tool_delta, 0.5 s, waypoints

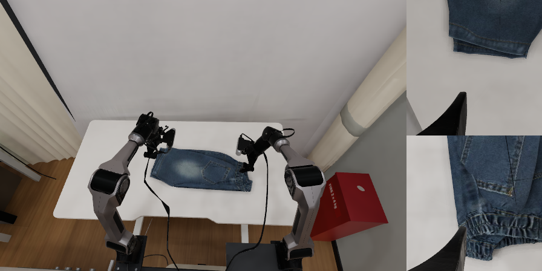R 169 913 472, -41 91 -5, 21 14 97, 99. L -240 839 514, -13 98 16, -12 14 -98, 99. Camera 1071, -2 83 56, 100 2 0

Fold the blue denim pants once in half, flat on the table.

R501497498501500498501 L500499501501500500501
